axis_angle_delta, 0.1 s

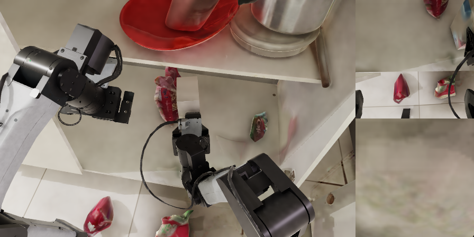R 389 -3 327, 95 18 -25, 20 -98 9, 53. L 269 177 519, 44 0 -90, -1 -100 -1, 98. Camera -93 -54 1031, 58 11 -81, 18 -98 0

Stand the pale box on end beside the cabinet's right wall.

right position: 3.1 -2.5 3.1; rotation: 0.50 -0.73 -0.47 6.0; gripper: 1.3
left position: 0.0 0.0 0.0
